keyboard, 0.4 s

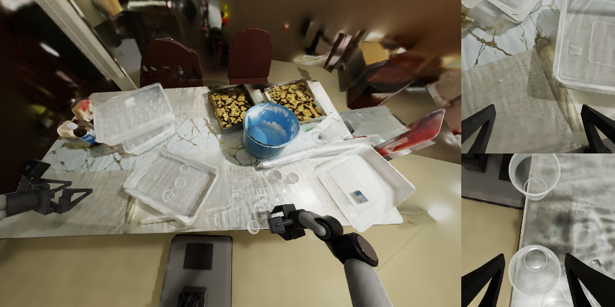R 166 580 -12, -47 88 -10, -18 1 98, 61. L -528 434 94, 16 85 51, 96 0 -29, 89. Base. Camera 621, -2 89 45, 100 2 0

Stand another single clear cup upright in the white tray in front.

R> d1 x14
